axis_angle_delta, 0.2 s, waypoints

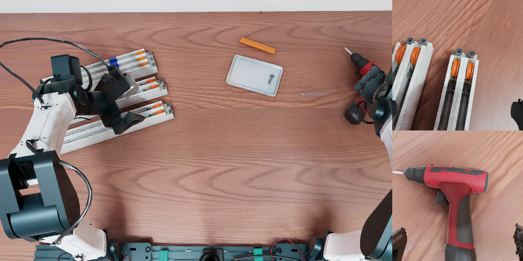R 398 -433 148, 57 -42 -71, -67 -73 -10, 87. L 379 208 123, 31 -61 -73, -87 -49 4, 90. Camera 21 10 900, 34 4 -94, 1 -100 -4

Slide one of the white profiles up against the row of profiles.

right position: -2.6 1.0 -2.5; rotation: 0.22 0.97 0.12 5.5; gripper: 8.8
left position: -1.5 0.8 -0.1; rotation: 0.38 0.49 0.78 10.2; gripper: 9.0
